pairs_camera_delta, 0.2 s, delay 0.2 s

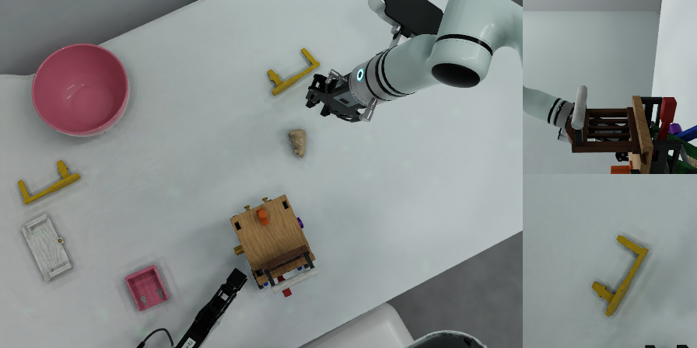R 88 -102 921, -35 8 93, 84 46 28, 19. L -34 141 813, 58 -79 20, -1 24 97, 41. Camera 949, 0 -23 -97

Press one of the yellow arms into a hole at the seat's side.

R: position x=-1 y=-15 z=+15 rotation rx=+8.8 ry=+0.8 rz=-15.1 grip=+1 | L: position x=+0 y=+0 z=+0 rotation rx=-0.1 ry=+0.0 rz=+0.0 grip=-1
